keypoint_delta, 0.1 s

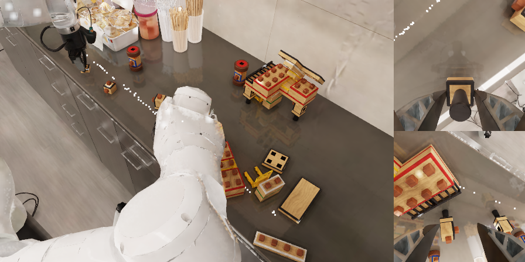R -23 672 537, -1 85 53, -94 -19 28, 44. L -422 765 924, 5 100 -1, 10 -2 -99, 30. Camera 807, 0 78 63, 100 0 0

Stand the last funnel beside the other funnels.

R507501504484503506479487509 L506486492518498523526498463
